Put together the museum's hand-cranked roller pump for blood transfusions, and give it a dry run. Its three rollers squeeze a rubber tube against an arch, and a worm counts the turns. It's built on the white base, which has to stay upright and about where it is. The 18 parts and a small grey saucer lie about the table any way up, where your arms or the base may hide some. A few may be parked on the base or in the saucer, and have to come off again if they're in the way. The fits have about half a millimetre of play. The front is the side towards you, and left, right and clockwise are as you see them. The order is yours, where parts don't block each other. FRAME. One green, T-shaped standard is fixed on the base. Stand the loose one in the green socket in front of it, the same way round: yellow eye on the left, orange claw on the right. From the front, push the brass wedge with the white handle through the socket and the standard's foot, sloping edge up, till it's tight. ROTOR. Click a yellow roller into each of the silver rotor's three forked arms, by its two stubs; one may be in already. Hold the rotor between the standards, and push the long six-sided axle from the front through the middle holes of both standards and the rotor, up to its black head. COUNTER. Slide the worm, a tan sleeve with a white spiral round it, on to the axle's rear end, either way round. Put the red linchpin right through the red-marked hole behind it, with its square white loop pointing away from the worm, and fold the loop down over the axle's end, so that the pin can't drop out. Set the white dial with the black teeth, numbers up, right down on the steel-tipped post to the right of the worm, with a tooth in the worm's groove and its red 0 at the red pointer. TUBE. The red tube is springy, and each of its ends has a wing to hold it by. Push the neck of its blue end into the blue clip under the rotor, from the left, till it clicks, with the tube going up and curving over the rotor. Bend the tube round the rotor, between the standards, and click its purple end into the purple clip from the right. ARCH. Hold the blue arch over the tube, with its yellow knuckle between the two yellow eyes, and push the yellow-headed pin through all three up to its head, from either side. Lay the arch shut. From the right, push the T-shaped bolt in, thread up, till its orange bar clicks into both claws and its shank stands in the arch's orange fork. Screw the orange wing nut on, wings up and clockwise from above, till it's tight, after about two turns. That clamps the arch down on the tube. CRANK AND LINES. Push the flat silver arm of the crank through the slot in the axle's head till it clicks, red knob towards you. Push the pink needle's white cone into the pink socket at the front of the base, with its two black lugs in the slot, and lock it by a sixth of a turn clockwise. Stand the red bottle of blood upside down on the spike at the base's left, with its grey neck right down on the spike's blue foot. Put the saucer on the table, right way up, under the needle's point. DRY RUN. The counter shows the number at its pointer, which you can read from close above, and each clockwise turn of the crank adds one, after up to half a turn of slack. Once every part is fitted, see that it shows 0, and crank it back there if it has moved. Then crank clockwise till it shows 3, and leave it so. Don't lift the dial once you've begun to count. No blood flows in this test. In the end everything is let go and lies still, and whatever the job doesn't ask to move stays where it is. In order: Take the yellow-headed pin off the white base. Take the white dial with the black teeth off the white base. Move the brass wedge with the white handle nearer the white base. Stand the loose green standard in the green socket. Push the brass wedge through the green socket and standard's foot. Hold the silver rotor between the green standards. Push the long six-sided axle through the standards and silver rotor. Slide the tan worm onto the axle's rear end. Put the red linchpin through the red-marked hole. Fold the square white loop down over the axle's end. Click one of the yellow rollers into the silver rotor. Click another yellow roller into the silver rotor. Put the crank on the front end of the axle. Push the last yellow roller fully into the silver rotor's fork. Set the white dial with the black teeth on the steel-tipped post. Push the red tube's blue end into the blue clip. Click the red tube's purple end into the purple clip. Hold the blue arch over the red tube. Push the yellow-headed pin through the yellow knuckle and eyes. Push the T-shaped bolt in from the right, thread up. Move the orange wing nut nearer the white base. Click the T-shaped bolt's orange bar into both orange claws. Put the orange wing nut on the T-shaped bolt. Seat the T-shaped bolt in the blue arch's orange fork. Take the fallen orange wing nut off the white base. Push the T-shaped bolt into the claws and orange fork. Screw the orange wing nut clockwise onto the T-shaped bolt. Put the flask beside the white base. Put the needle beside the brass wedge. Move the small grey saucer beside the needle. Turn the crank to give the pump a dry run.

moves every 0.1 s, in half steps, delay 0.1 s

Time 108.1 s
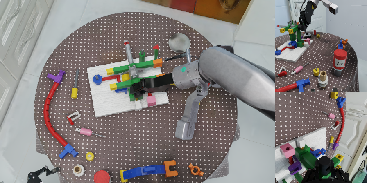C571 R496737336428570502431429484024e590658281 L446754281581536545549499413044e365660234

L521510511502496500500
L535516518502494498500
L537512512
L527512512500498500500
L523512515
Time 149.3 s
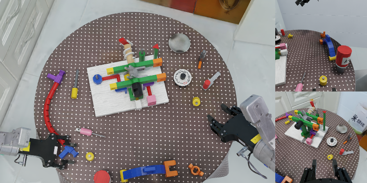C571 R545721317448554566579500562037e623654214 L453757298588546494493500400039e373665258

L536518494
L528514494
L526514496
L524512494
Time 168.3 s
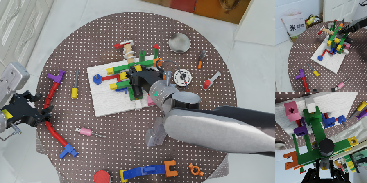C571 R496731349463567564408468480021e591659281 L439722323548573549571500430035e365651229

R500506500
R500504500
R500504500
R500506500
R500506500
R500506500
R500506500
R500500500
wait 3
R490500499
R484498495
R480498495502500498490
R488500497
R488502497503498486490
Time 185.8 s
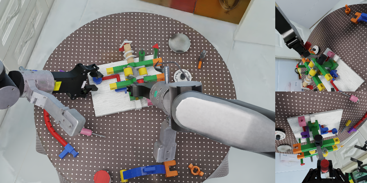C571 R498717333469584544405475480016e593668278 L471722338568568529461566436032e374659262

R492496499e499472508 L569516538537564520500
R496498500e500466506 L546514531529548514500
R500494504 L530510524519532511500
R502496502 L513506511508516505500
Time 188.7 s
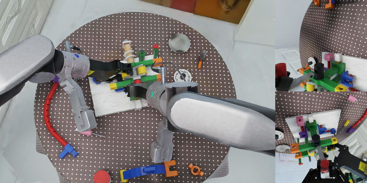C571 R497716333469584544405475480016e593663279 L488734346568572515430570484032e391666281

L492490499
L492488499
L492486497
L492484499
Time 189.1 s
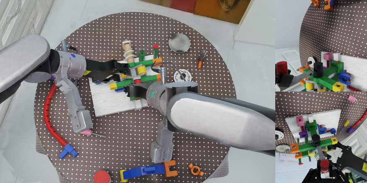C571 R497716333469584544405475480016e593663279 L486732346568572515430569484032e390665280

L492484499
L492484499
L492484499
L492484499
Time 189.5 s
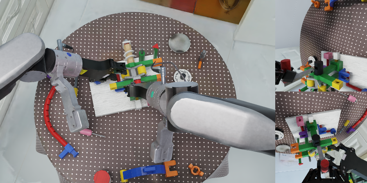C571 R497716333469584544405475480016e593663279 L484730345568572515430569484032e388664279

L494488500
L498492500
L500496500
hold
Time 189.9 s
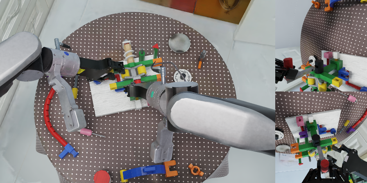C571 R497716333469584544405475480016e593663279 L483729345568572515430569484032e388663279

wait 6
R500502500
R500502498502500498490
R500508498
R500514498e498482504
R498516498e498480504
R502508502
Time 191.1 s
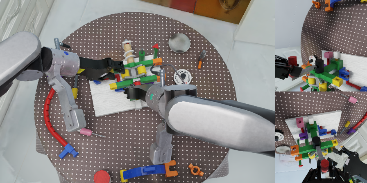C571 R497718332469584544405476479016e593662279 L483728345568572515430570484032e387663278

R500506502
R500508502
R500514502
R500520500e498492502
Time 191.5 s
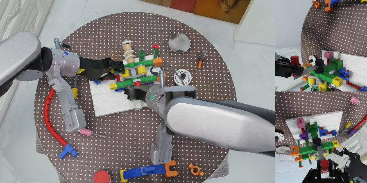C571 R497719333469584545405476479016e593661280 L483728345568572515430570484032e387663278

R502524500e498490502
R502520502
R500520502
R500520500
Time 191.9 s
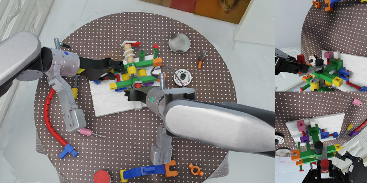C571 R497723333469584545405476479016e593660280 L483728345568572515430570484032e387663278

R500514498
R500514500
R498516500
R500516500
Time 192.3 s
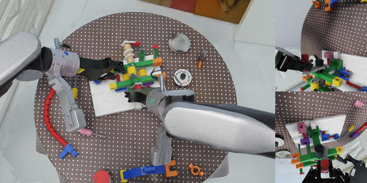C571 R497726333469584545405476479016e592661280 L483728345568572515430570484032e387663278

R498512498
R498510500
R498508500
R498504500
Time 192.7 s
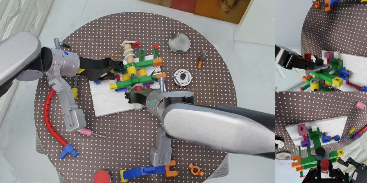C571 R497728333469584545405476479016e592662280 L483728345568572515430570484032e388663279

hold
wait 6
R500496500 L516480503497500516500
R500492500 L530464506494500530500
R500492500 L536464506499504520500
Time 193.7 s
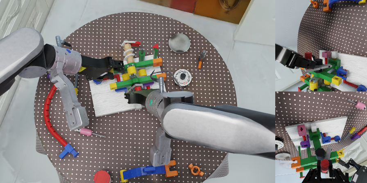C571 R497728333469584545405476479016e592662280 L484727346562578514425563481032e390662281

R502480500 L524490506499502518500
R502472498 L516510507496498524500
R502464502 L520504505497502514500
R502466502 L510502503
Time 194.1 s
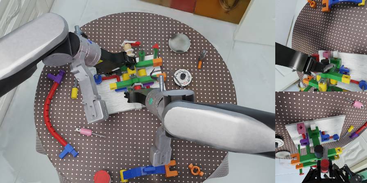C571 R497725332469584544405476479016e592661280 L489724346550586511416551482032e397657287

R502472504 L498504502
R502476502
R502480502e500476502
R502480502e500474502
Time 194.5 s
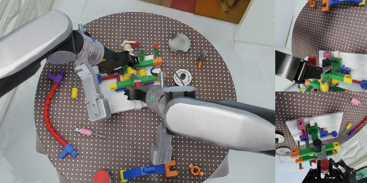C571 R497721332469584544405476479016e593659280 L490724347549586511416551482032e399657288

R502480502
R502484500
R502486500
R502490502
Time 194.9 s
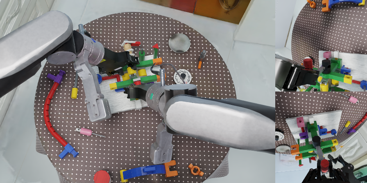C571 R497717332469584544405476479016e593655280 L490724347549586511416550482032e399657288

R502494502
R502496500
R502496500
R502496500
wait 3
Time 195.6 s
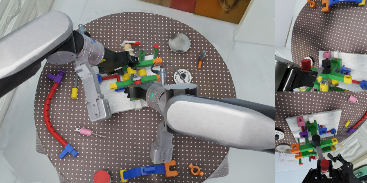C571 R497716332469584545405476479016e593655280 L490724347549586511416550482032e399657288

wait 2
L504510502
L510518503500498502500
L512522501
L508514499
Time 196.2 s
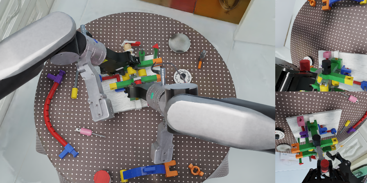C571 R497716333469584545405476479016e593655280 L491726347548587511415550481032e400658289

L504512500
L506512502
L508514501
L508514501
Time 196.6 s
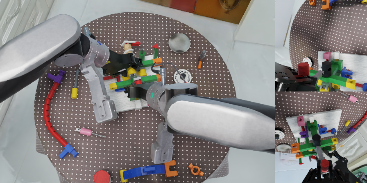C571 R497716333469584545405476479016e593655280 L492729347548587511415549481032e401659290

L508514501
L504510500
L502504500500500502468
L500502500500500502468
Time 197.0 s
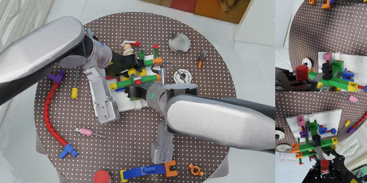C571 R497716333469584545405476479016e593655280 L493731348548587511415549481027e402660290

L500500500500500500480
L500500500500500500480
L500500500500500500480
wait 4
L496502498501500488490
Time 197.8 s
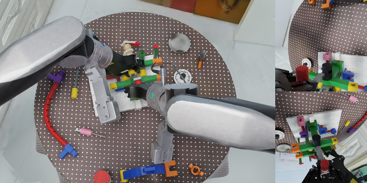C571 R497716333469584545405476479016e593655280 L493731348547587511415549481021e403660290

L492502499504502476490
L484506497508500465490
L484508495507500459490
L480514493507500459490
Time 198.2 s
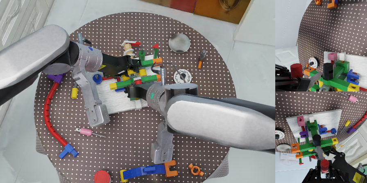C571 R497716333469584545405476479016e593655280 L493731348561578514424563484021e397663286

L482516495507498459490
L484518495507498459490
L484522495507498459490
L486524495507498459490
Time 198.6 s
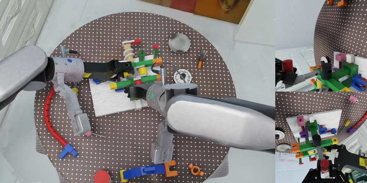C571 R497716333469584545405476479016e593655280 L491732347584550519451586490021e389672278

L488526497507500459490
L492528497507500459490
L498524498507498459490
L502526500507498459490
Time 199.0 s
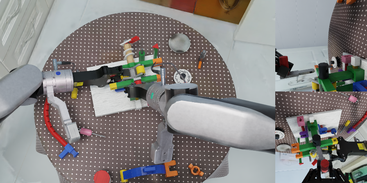C571 R497716333469584545405476479016e593655280 L489734347595524521476597496021e391680275

L506524500507500457490
L506520500504500468490
L508516501503500480490
L504506500501500490490
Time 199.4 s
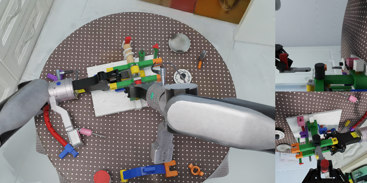C571 R497716333469584545405476479016e593655280 L489738347597496522504600501021e402692276

L504504500
hold
hold
hold
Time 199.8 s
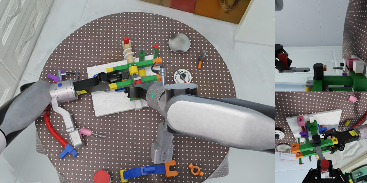C571 R497716333469584545405476479016e593655280 L490739347597492522508600502022e405694277

R500502500
R498504500498500502490
R498510500
R500516500
R502516500
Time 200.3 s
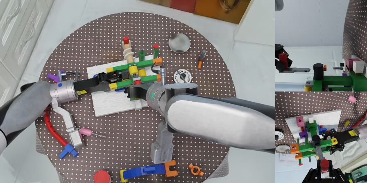C571 R497717332469584544405476479016e593655280 L490739347597492522508600502022e405694277

R502514500
R500510500
R500510500e498492502
R500516500e498494502
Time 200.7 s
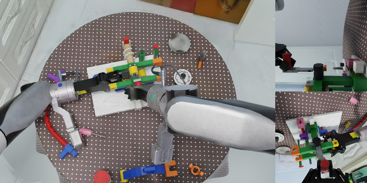C571 R497719332469584544405475479016e593656280 L490739347597492522508600502022e405694277

R500520502
R498524500
R498524498
R500524498
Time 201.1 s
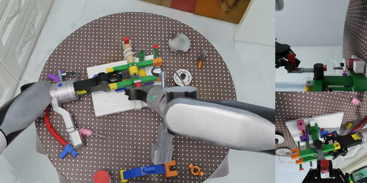C571 R497722333468584545405475479016e593656280 L490739347597492522508600502022e405694277

R502526498
R500520498
R498518498
R498518498
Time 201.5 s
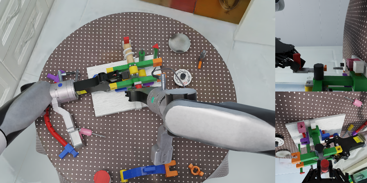C571 R497725333469584544405475479016e593657280 L490739347597492522508600502022e405694277

R498518498
R500516498
R500516498
R500512498
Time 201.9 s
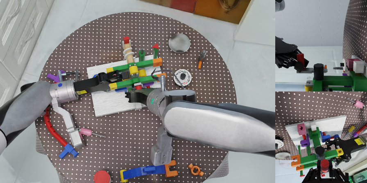C571 R497727333469584544405475479016e592658280 L490739347597492522508600502022e405694277

R498506498
R498504498
R498504498
R498504498
R498504498
R498504498
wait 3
L500500500500500500514
L500500500500500500510
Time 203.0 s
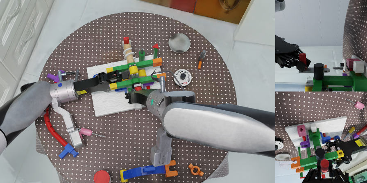C571 R497728333469584544405475480016e592659280 L490739347597492522508600502022e405694277

L500500500500500500509
hold
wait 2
L478502495
L455504491
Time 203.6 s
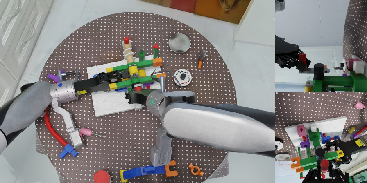C571 R497728333469584544405475479016e592659280 L489738347597491522509600502031e405694276

L431512485
L423516481
R510500503 L425516483
R520500505 L433514486
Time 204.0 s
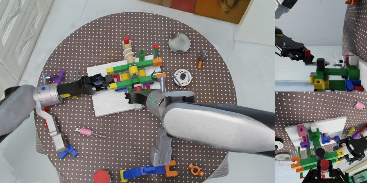C571 R497728333468584544405475479016e593659280 L477739344597490522509600502031e400692274

R533506508 L459510491
R535512508 L484510497
R532520506499500510490 L498506496e499512490
R528526506495500522490 L498506496e499512490
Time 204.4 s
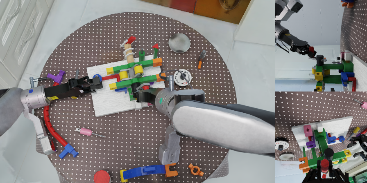C571 R502730334469584544405476479016e595659278 L471740343597491522509600502031e398691273

R524534502489502543490 L498502500
R518536501484502561490
R510538499482502567490
R504540498482502567490
